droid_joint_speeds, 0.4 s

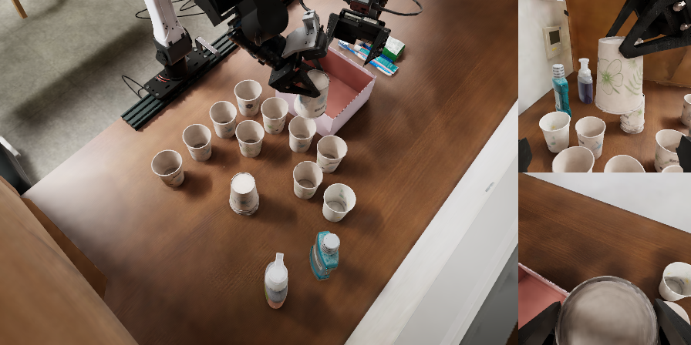R joints -4 84 76 -33 -26 -20, 419 -208 287, 69 39 -61, 48 -88 -2, 54. L joints -23 111 63 47 53 1, 406 -70 251, 24 -97 -1, -97 -24 2, 91. Camera 665 -661 871, -30 35 -89, 76 65 0

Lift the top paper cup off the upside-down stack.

[0.24, 0.15, 0.22, -0.13, -0.13, -0.11, 0.49, 0.00, 0.00, 0.00, 0.00, 0.00, 0.00, 0.04]
